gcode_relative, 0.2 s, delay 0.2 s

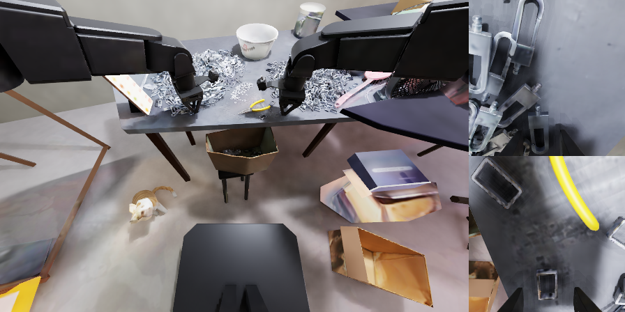R 615 -147 23, 0 0 -100, 99 -13 0, 34. L 624 169 22, 0 0 -100, -86 -51 0, 25. Base. Camera 218 23 391, 50 1 -87, 0 -100 -1

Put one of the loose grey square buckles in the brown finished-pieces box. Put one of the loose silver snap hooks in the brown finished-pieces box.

T1 G91 G1 X-2.2 Y-0.1 Z-6.9 A0.1 B0.1 C0.1 S35.4
T2 G91 G1 X2.7 Y-1.5 Z-0.1 A-0.2 B-0.6 C0.0 S25.2
